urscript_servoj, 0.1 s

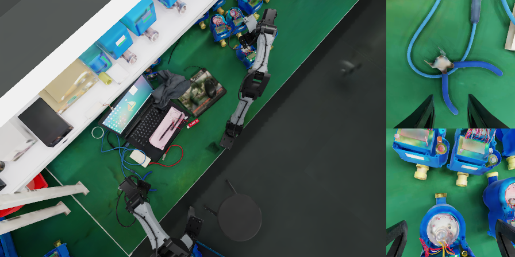R joints -82 118 116 -61 -18 -46, 119 -798 186, 36 -39 -85, -55 -82 14, 98. L joints -25 101 73 -50 -1 -19, 333 163 73, 20 -6 -98, -10 -99 5, 37. Camera 127 -42 1223, 7 -16 -98, -92 -38 0
servoj([-1.4354, 2.0672, 2.0266, -1.0570, -0.3160, -0.8060]) # right
rq_move(1) # right
servoj([-0.4280, 1.7596, 1.2689, -0.8720, -0.0248, -0.3329]) # left
rq_move(160) # left

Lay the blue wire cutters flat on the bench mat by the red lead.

rq_move(0) # right
servoj([-0.4137, 1.7599, 1.2695, -0.8715, -0.0124, -0.3142]) # left
rq_move(162) # left
